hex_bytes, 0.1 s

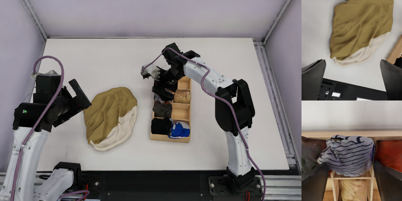R 58 875 543, -48 88 4, 11 1 99, 69. L -259 727 389, -2 77 64, 85 -32 42, 86. Camera 947, 0 87 50, 100 0 0

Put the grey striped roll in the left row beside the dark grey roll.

8147FB7D77EE8157FA338800800800800800800000
